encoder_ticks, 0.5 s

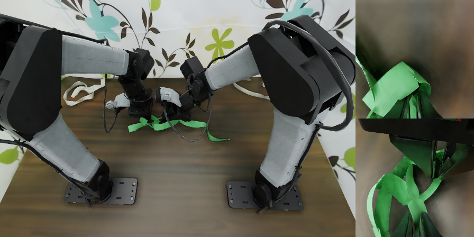R joints 32 109 55 -16 -46 -61, 242 64 26, -19 74 -65, 98 21 -5, 10. L joints -18 96 53 -47 7 -107, 252 128 19, -2 -11 -99, 100 -1 -2, 10. Camera -85 -1 551, 53 3 -85, 3 -100 -2
2416,3289,2671,1865,1520,1360,10,1843,3137,2654,1519,2124,826,10

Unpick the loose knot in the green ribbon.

2366,3223,2637,2021,1294,1475,0,1949,3110,2627,1529,2276,935,0
